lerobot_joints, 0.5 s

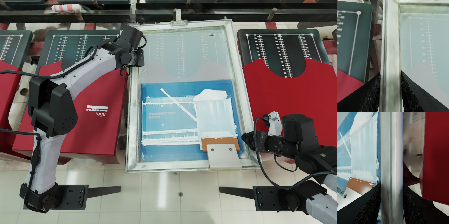R joints 18 54 22 -25 -17 28, 203 -283 52, 39 43 -82, 1 -89 -46, 39. L joints -28 143 121 -36 -14 -26, 555 154 40, 56 -3 -83, 2 -100 5, 35. Camera 49 2 714, 36 1 -93, 1 -100 -1
{"right_j1.pos": 18.3, "right_j2.pos": 54.4, "right_j3.pos": 21.5, "right_j4.pos": -25.2, "right_j5.pos": -16.8, "right_j6.pos": 28.0, "right_grip.pos": 41, "left_j1.pos": -28.0, "left_j2.pos": 143.2, "left_j3.pos": 121.2, "left_j4.pos": -36.4, "left_j5.pos": -14.1, "left_j6.pos": -26.3, "left_grip.pos": 37}

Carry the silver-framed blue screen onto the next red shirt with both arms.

{"right_j1.pos": 15.9, "right_j2.pos": 62.3, "right_j3.pos": 13.3, "right_j4.pos": -7.2, "right_j5.pos": -20.5, "right_j6.pos": 28.2, "right_grip.pos": 0, "left_j1.pos": -27.7, "left_j2.pos": 148.7, "left_j3.pos": 123.0, "left_j4.pos": -30.7, "left_j5.pos": -17.4, "left_j6.pos": -23.8, "left_grip.pos": 0}
